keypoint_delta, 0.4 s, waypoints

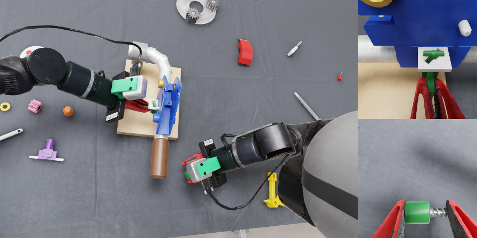R 189 656 102, -58 80 -15, -38 -10 92, 38. L 59 592 236, 85 53 -5, -6 0 -100, 6. Camera 700, 22 92 33, 97 -24 0

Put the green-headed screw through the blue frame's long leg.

R494486493516511523539520450 L500503498501498506500498495
